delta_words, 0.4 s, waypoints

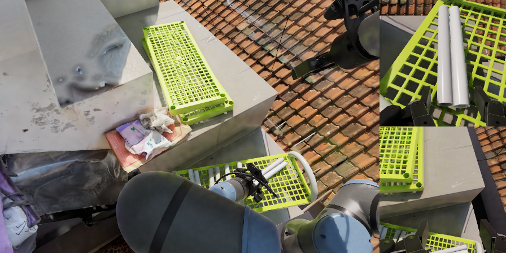R 300 377 406, -17 88 44, 94 1 34, 61. L 259 823 258, 58 72 38, 54 1 -84, 54. Camera 911, -1 84 54, 100 1 0

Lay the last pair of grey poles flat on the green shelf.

R right 0 tipaway 0 close 1 L left 1 up 12 tipaway 0 close 1
